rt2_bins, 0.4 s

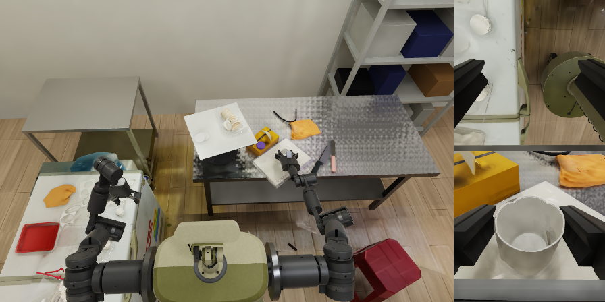R 772 -425 63, 87 -3 -49, -4 -100 0, 59. L 398 418 210, -3 -3 -100, 2 -100 3, 78. Camera -172 -39 1461, 57 -2 -82, -3 -100 0

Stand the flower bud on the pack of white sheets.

0 128 128 128 128 128 128 0 128 128 128 128 128 128 0
